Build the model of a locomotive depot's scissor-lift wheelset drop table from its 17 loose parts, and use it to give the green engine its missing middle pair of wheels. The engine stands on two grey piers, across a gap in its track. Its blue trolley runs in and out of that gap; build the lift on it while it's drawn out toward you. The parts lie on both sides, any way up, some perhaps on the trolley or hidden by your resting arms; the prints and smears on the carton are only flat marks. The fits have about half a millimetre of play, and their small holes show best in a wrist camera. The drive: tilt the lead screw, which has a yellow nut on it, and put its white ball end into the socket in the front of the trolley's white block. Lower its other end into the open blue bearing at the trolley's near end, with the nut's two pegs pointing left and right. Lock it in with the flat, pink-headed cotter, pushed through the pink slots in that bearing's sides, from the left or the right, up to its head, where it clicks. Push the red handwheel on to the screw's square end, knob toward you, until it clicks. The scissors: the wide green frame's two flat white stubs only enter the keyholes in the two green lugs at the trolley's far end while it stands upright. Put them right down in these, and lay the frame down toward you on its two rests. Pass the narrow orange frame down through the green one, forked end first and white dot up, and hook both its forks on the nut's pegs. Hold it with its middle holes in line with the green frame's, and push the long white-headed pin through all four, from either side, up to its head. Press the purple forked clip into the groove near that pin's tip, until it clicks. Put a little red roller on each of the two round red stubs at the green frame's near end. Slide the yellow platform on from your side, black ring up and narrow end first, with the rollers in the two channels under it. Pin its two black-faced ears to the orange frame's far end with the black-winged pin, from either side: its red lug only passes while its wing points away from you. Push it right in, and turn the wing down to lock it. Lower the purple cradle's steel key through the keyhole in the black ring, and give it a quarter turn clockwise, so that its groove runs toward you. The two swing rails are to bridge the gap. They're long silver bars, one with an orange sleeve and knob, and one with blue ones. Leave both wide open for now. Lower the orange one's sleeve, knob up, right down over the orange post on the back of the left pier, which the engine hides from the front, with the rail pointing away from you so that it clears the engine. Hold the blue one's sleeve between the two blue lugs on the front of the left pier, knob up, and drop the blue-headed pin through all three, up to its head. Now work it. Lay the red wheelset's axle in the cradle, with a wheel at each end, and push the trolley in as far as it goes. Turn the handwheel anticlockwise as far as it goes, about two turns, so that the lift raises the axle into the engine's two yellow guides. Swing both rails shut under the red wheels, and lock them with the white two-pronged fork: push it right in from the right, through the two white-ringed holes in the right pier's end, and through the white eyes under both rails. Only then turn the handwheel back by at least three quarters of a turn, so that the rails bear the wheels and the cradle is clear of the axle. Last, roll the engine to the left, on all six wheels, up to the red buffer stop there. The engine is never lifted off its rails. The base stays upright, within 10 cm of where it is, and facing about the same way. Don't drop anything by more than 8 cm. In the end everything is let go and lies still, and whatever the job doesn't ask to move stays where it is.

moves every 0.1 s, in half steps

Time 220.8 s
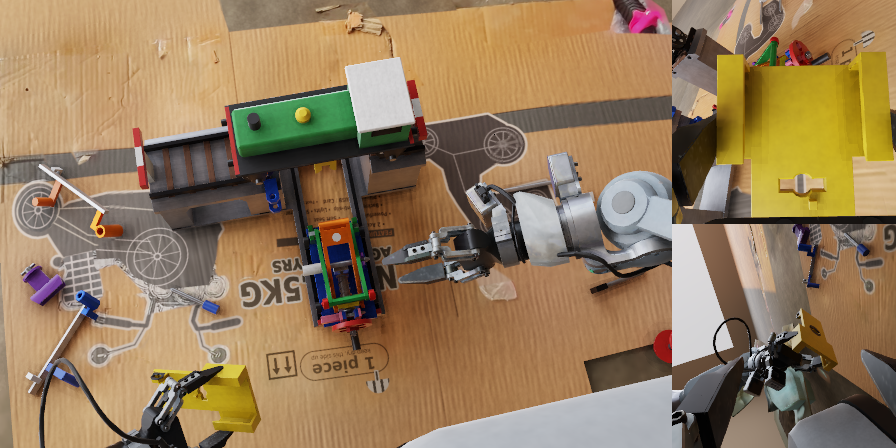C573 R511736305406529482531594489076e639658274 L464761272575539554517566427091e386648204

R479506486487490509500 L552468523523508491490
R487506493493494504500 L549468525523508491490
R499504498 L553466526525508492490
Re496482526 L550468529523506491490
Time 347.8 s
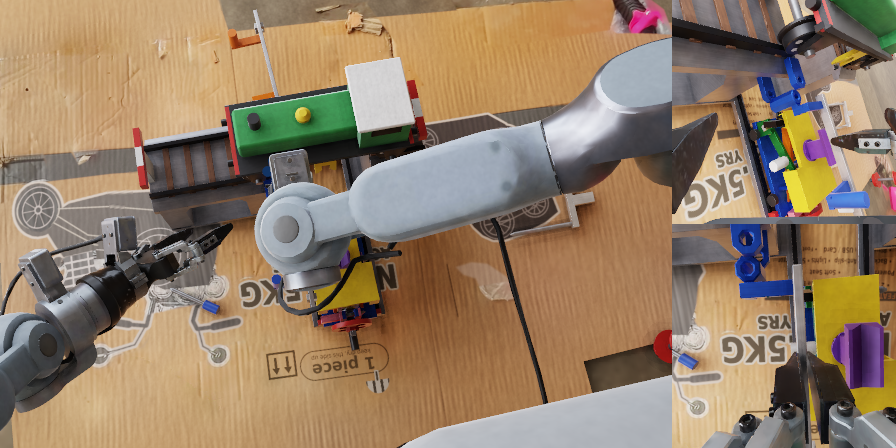C573 R484760322496598519599501517006e570654322 L456750326565544562564425486101e385649224

R505502495
R505502497
R503502497
R503502497
R503502497
hold
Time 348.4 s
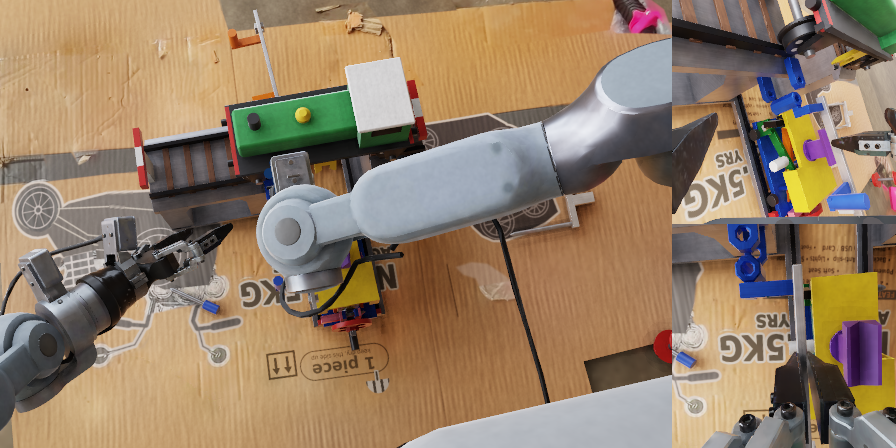C573 R484761321496598519598501517006e570654322 L456750326565544562564425486101e385649224

hold
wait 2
R499500504502500499495
R500498508504502499495
R496498509
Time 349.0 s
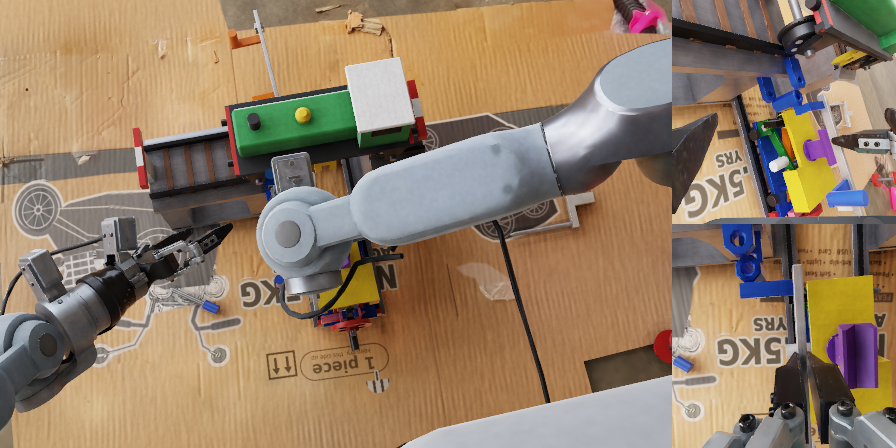C573 R485761322497598521599500516006e570654322 L456750326565544562564425486101e385649224

R495500511
R495500513
R494498515
R492498515
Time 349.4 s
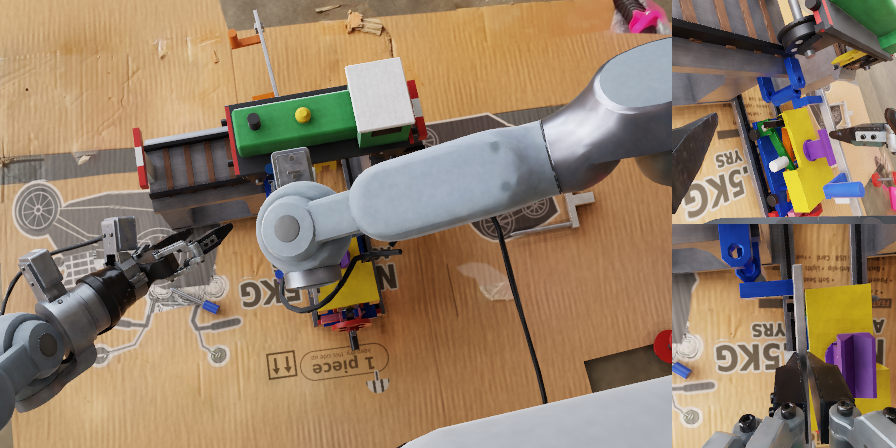C573 R485761324497598521599500516006e570654322 L456750326565544562564425486101e385649224

R492498515
R494498509
R495498505
R494498500
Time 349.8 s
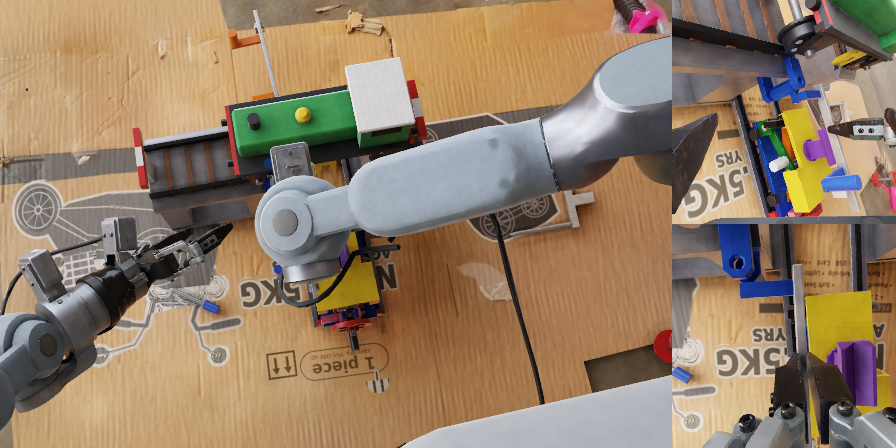C573 R485761325497598521599500516006e570654322 L456750326565544562564425486101e385649224

R496498501
R496498501
R496498501
R496498501
R496498501
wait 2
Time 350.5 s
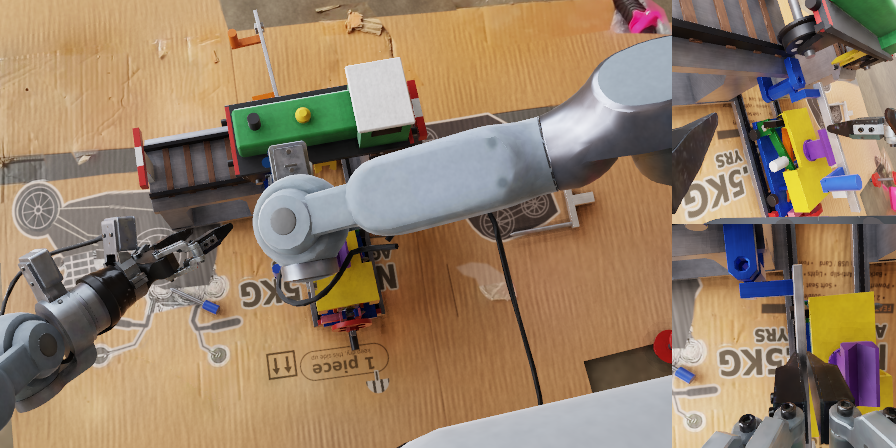C573 R484761326497598521599500516006e570653322 L456750326565544562564425486101e385649224

hold
hold
R500500502
R500502502
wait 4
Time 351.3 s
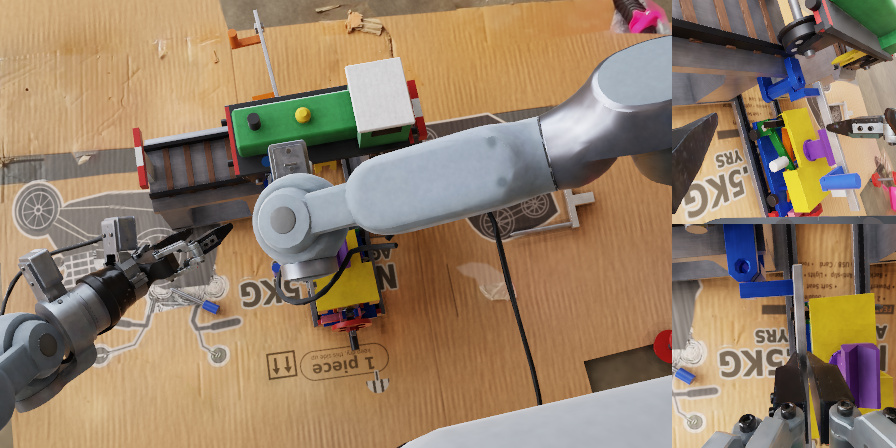C573 R484761326497598521599500516006e570653322 L456750326565544562564425486101e384648224

L502502484502512509461
L501504469505524520461
L501504463504528524471
L505504462504528524489
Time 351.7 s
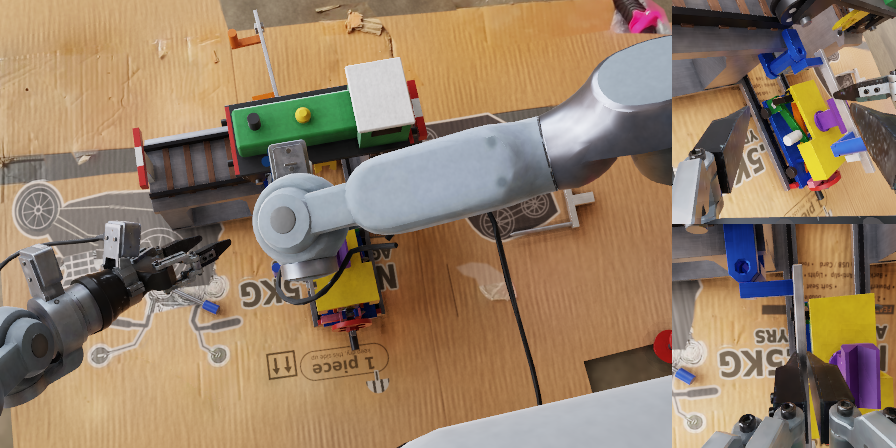C573 R484761326497598521599500516006e570653322 L456751320568552552571435473064e383645224

L507502465504528524500
L506504467504528524500
L506504468505528522500
L506504467505528522500
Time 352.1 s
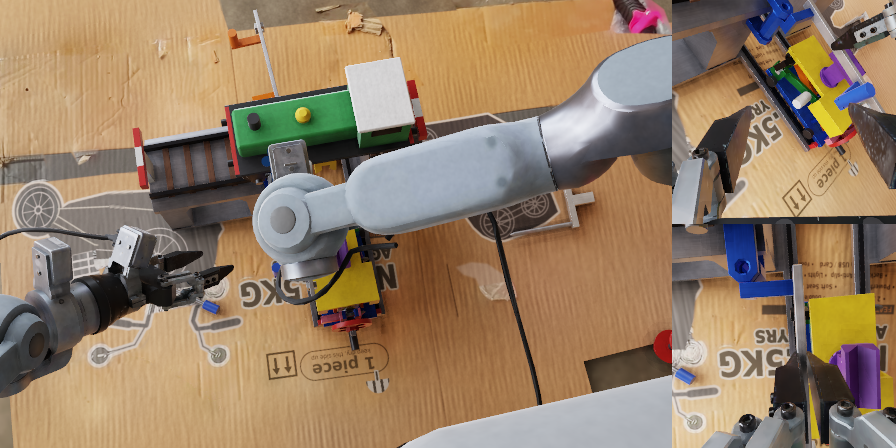C573 R484761326497598521599500516006e570653322 L456753313567562540574449456063e382641224

L504506468504528524500
L505506470504528524500
L505506472505528522500
L505508470505530522500
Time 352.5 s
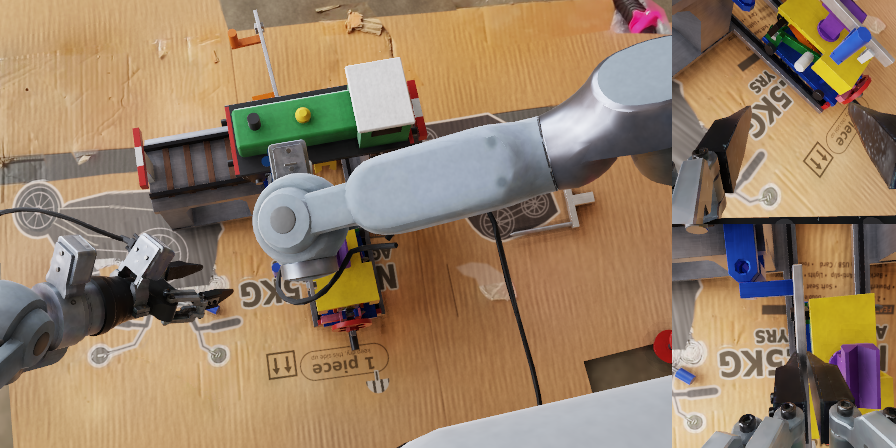C573 R484761326497598521599500516006e570653322 L456755307562573529571464439063e381639224

L504510474504528524500
L504510476504528524500
L505512479505530522500
L507514481505530522500
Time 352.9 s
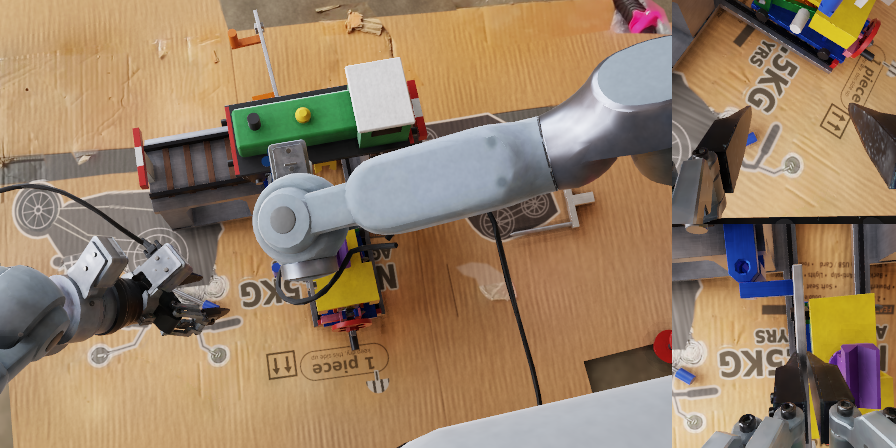C573 R484761326497598521599500516006e570653322 L455758303553583520562479424063e381638227

L506514483505528522500
L506516483505528522500
L504518484504528524500
L504520484504530524500
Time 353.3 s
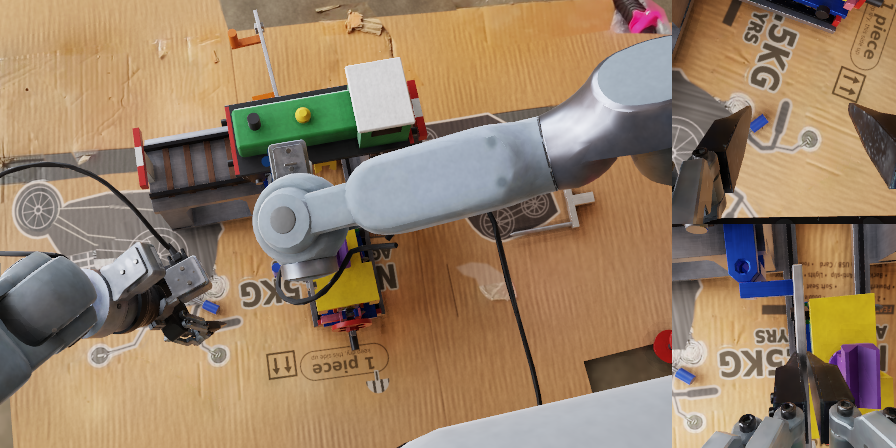C573 R484761326497598521599500516006e570653322 L454762300540591514547492412063e382639231

L505520489505530522500
L503522488503528521500
L502524490502528523500
L502524492502530523500
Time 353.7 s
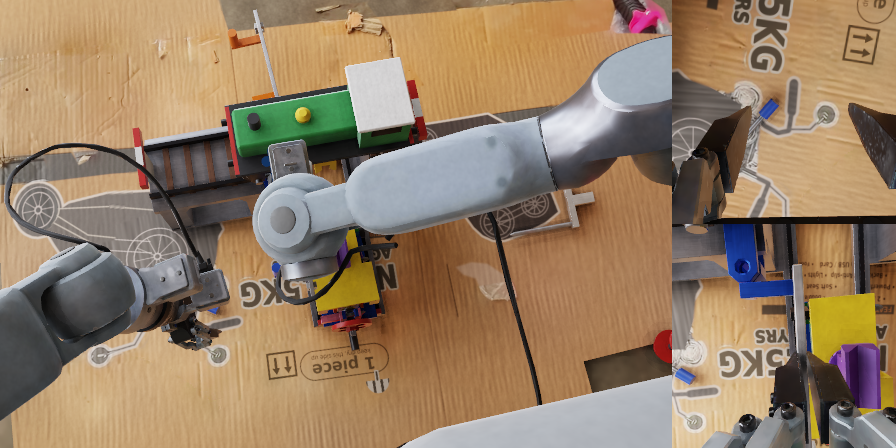C573 R484761326497598521599500516006e570653322 L453767299526596510529502404063e384641238

L501526494505530522500
L499530498504528524500
L499532496502528523500e519506556
L498532500502530523500e522506561
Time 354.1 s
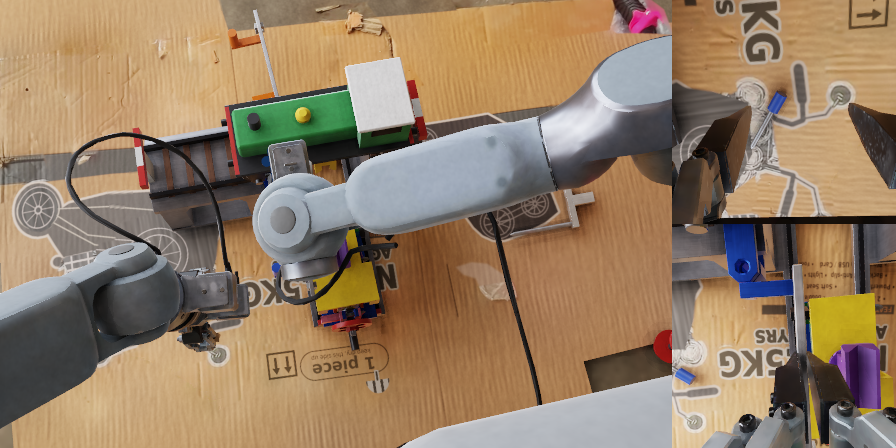C573 R484761326497598521599500516006e570653322 L453773300511599509507509401063e388644248

L489532501504530526500
L491534502504528524500
L493536502502528523500
L491538504502528525500
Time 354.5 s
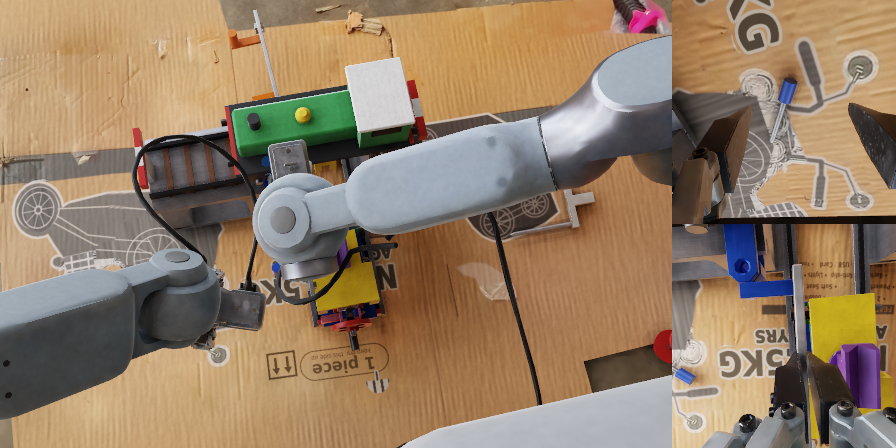C573 R484761326497598521599500516006e570653322 L451780301496599512485512402063e393646258

L490534506502526523500
L491528502501522519500
L491524502502518515500
L494516499502508509500
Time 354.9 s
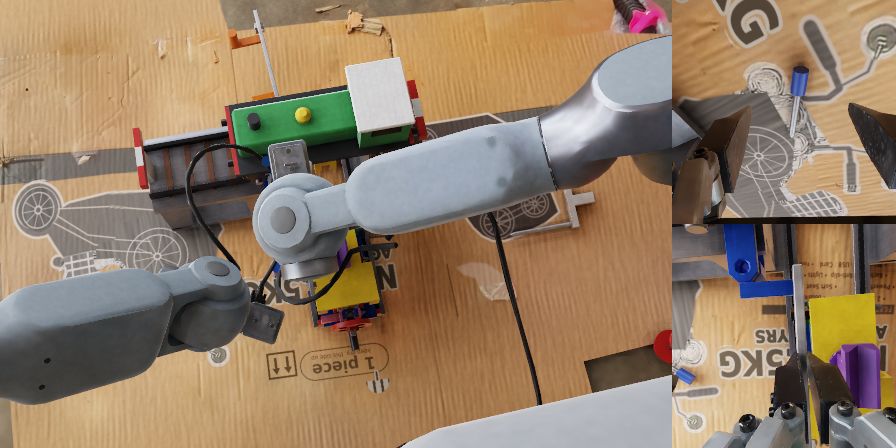C573 R484761326497598521599500516006e570653322 L449784304485597517468511406063e398651263

L500516492499504506500e502548459
L501514496500506508500
L502516499500510508500
L503518497500510508500
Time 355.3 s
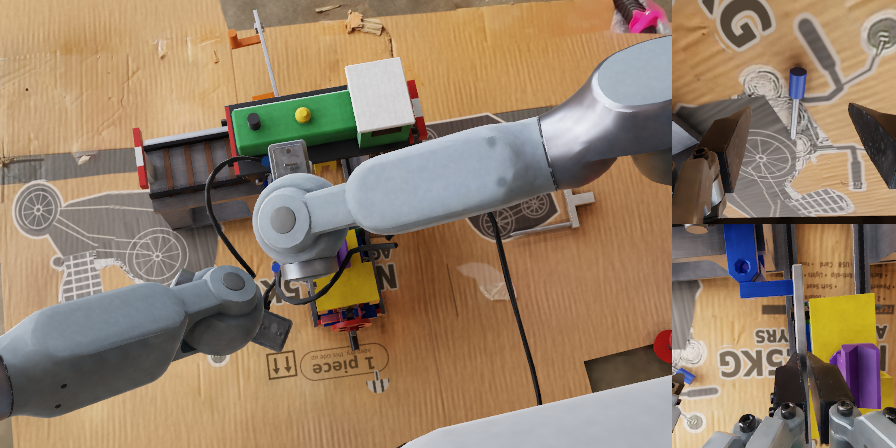C573 R484761326497598521599500516006e570653322 L449787304480596519463510408063e399658259

L496516501502510509500
L500512494499506504500
L500508492
L500504494
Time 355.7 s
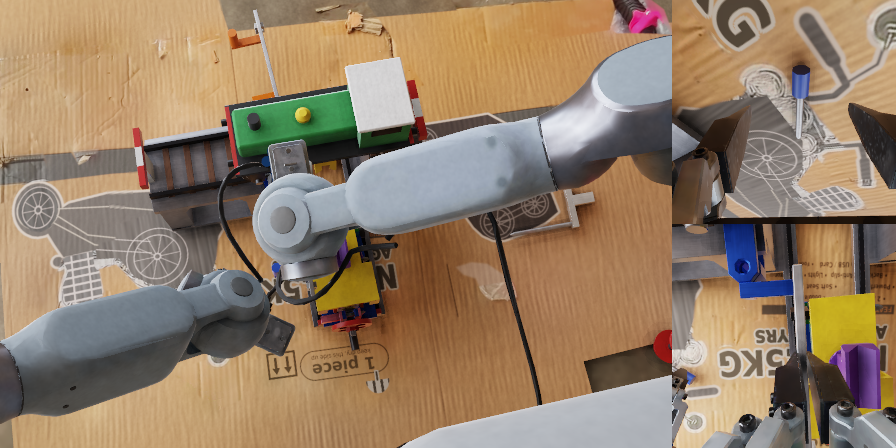C573 R484761326497598521599500516006e570653322 L448788305478596520459510409063e401660260

L501502494
L501502494
L501502494
L501502494
L501502496
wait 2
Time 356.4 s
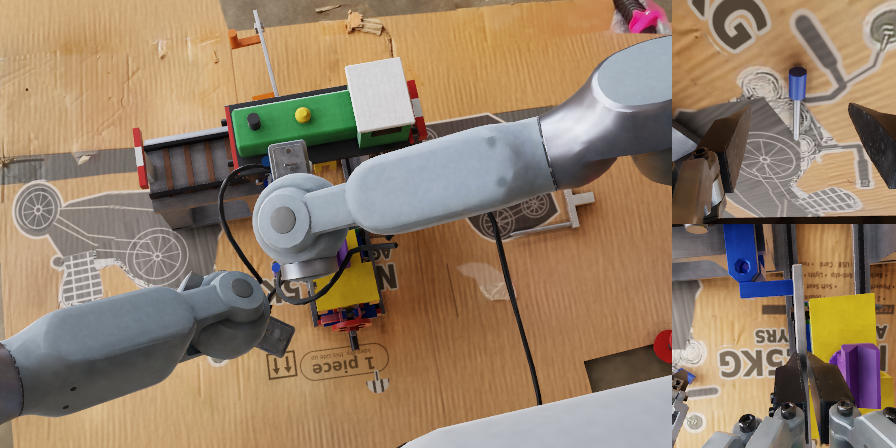C573 R484761326497598521599500516006e570653322 L448788304478596519459509409063e401660259

hold
L500506500503500505474
L500512502503500511474
L503512497502496507482
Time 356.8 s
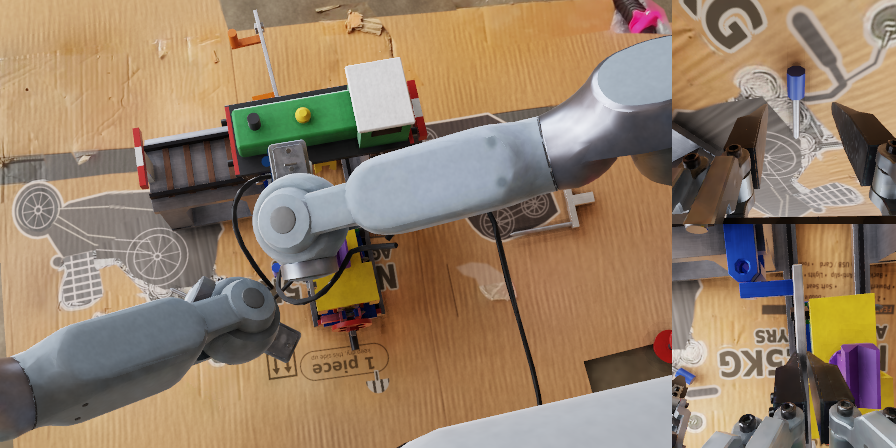C573 R484761326497598521599500516006e570653322 L448790304474594521457509410040e403665255

L504512501503496505495e516544461
L497512503504498507500
L500512498503498505500
L500510502502498507500e517532475
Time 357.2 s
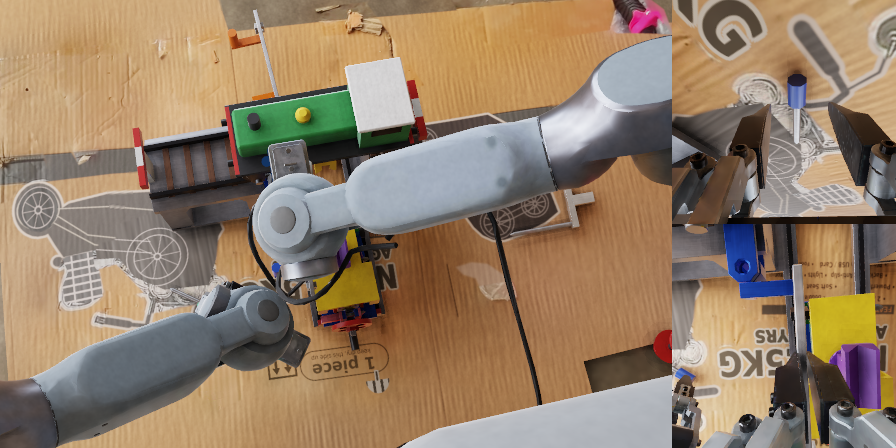C573 R484761326497598521599500516006e570653322 L448792304469592524457509410037e405672250

L497512505504498507500e521536472
L502514499
L494512499501498504500
L494510507502498507500
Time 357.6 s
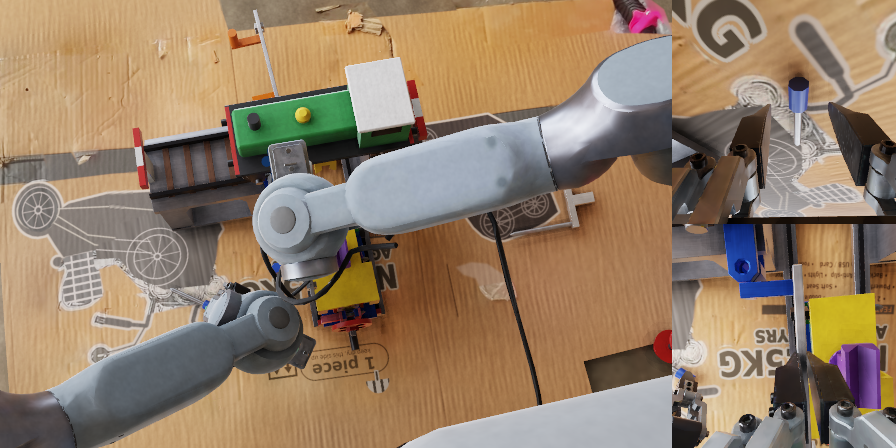C573 R484761326497598521599500516006e570653322 L448794305466591525457509410037e409677247

L497510505e517528471
L496512501501498502500e518530463
L492514500501496502500
L496510501
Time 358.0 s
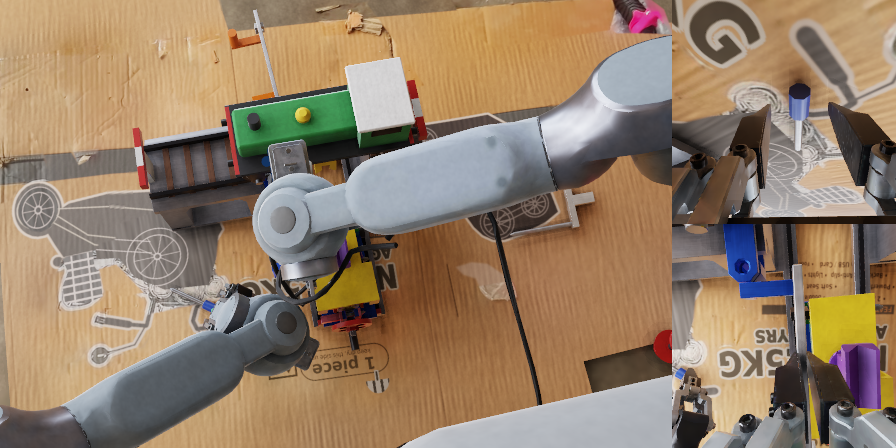C573 R484761326497598521599500516006e570653322 L448796305464590526457509410037e412681242

L495510505
L492510508501498502500e518524468
L493508504e520528460
L495512495
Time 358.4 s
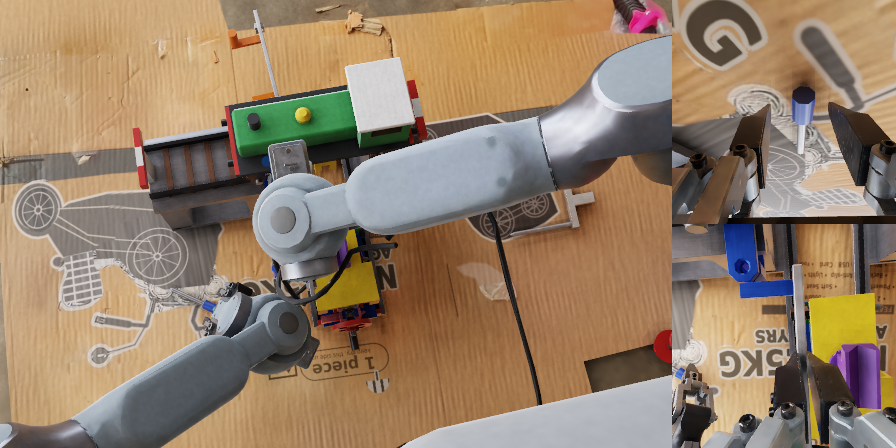C573 R484761326497598521599500516006e570653322 L447798306462589526457508410037e414685238

L493512502
L494506507
L497502503e506508483
Le506508483
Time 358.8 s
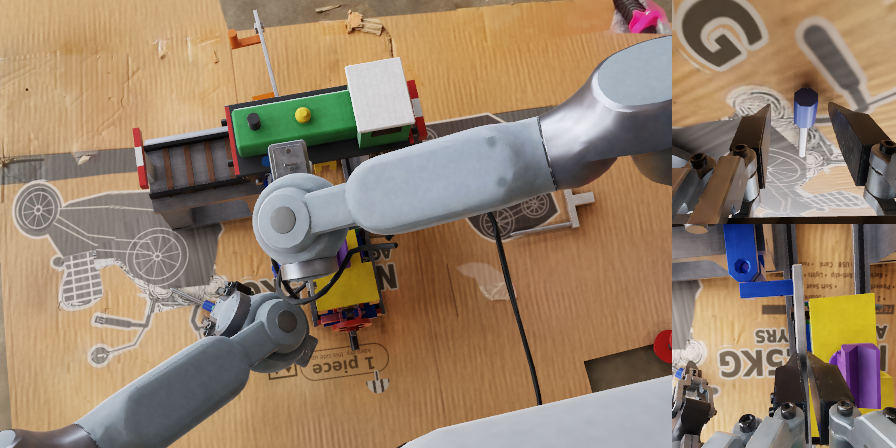C573 R484761326497598521599500516006e570653322 L447799307462589526458509410037e415686237

hold
hold
hold
L498500500500500500463
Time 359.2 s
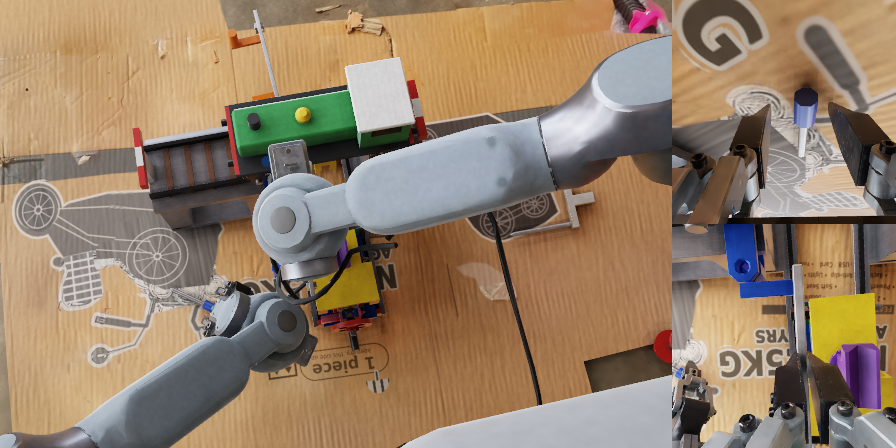C573 R484761326497598521599500516006e570653322 L447799306462589526458509410032e416686236

L498500500500500500463
L498500500500500500475
L498500500500500500487
L498500500500500500487
L498500500500500500487
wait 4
L500478498500498498490
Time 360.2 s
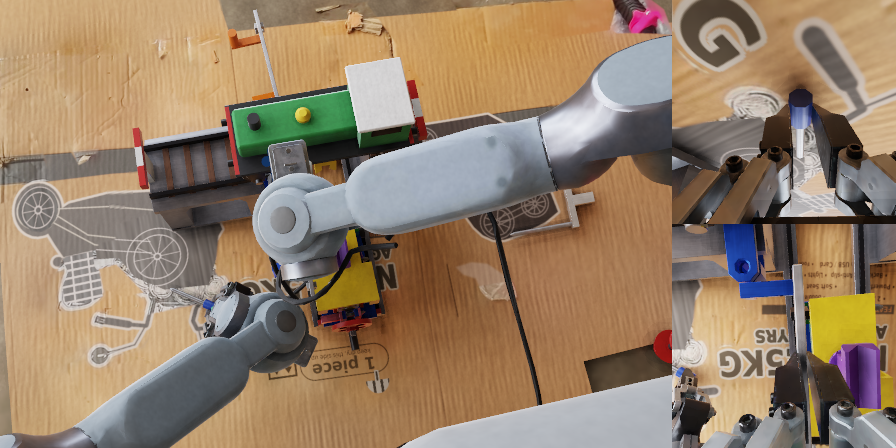C573 R484761326497598521599500516006e570653322 L446799306462589526458508410014e415686235

L503456497501498496490
L503432503504492483490
L502418509505486470490e453470443
L492418515506482467490e455470431
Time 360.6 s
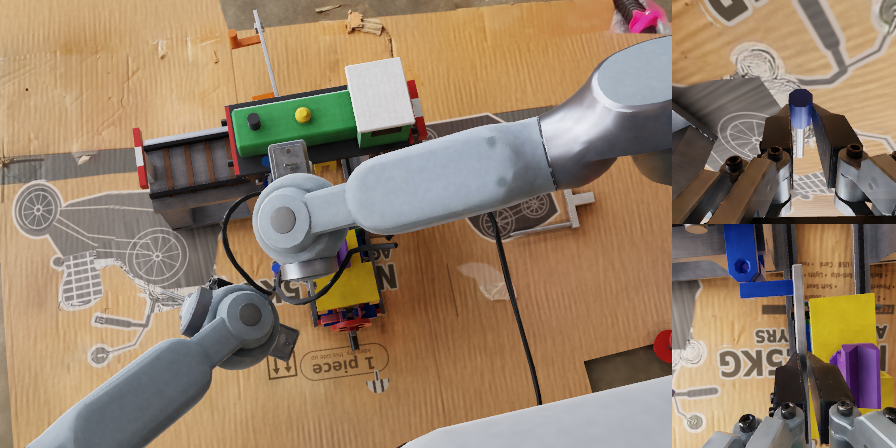C573 R484761326497598521599500516006e570653322 L445787305473593524466514407014e407680228

L498428510507480465490
L495432511506480467490
L495434513506482467490
L498436518508482467490
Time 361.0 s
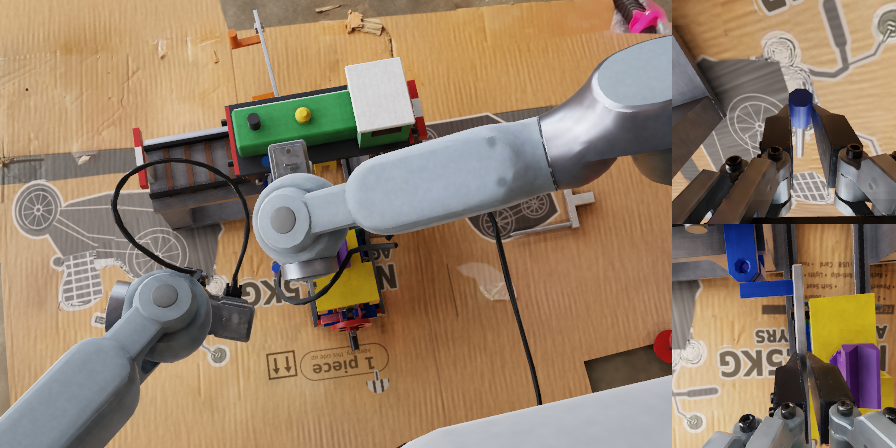C573 R484761326497598521599500516006e570653322 L444774306494597524485523404014e399673218

L498440516506482468490e483474454
L503442519506482468490e488480458
L503446521506480468490
L505448522506480468490
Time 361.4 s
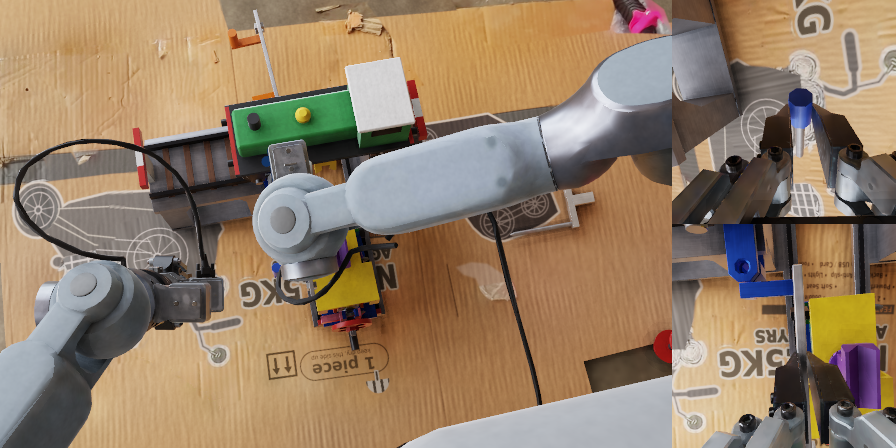C573 R484761326497598521599500516006e570653322 L446763308514595527504527404014e396668210

L506452524506482468490
L510454525506482468490
L512458528506480468490
L515462529504480468490
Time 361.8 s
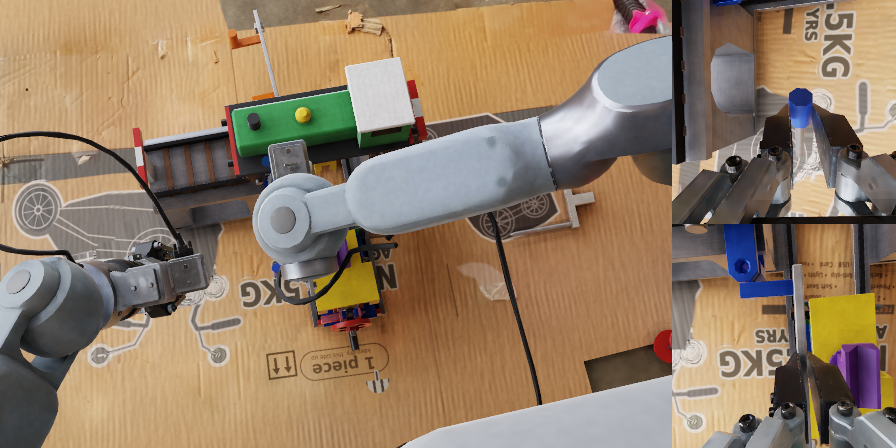C573 R484761326497598521599500516006e570653322 L449754313532589533523527406014e395666205

L517464529504482468490
L522466534504482468490e506506491
L524468535504480468490e510510494
L528472538504480468490
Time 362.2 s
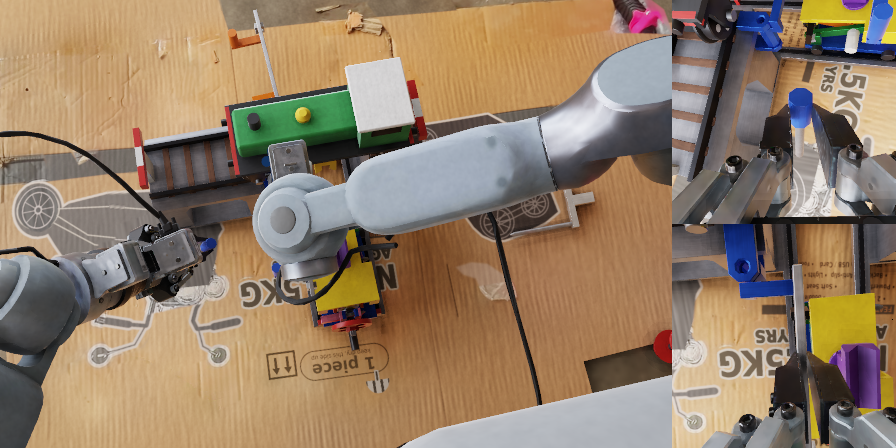C573 R484761326497598521599500516006e570653322 L455747319547578541541521411014e398668203

L532474537504482468490
L537476540504482468490
L539478543504480468490
L542480546504480466490
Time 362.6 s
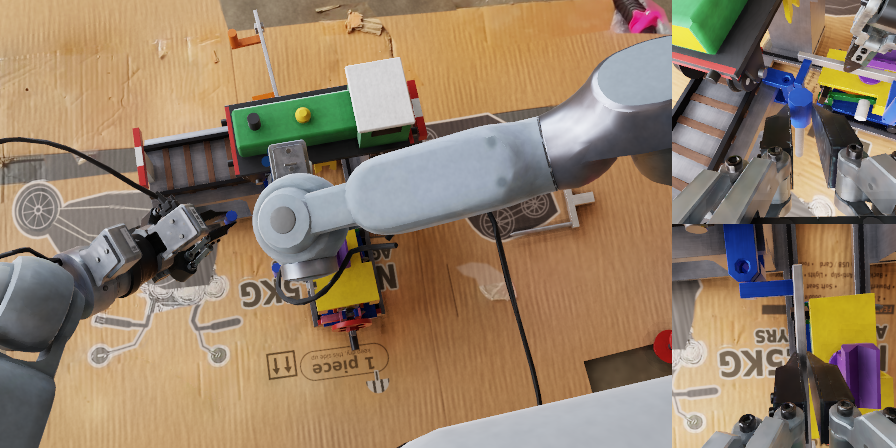C573 R484761326497598521599500516006e570653322 L463742327558564550556512418014e404675202

L541484543504482468490
L526492529503488480490e519520505
L518496525501492486490e512514509
L521496524501494488490
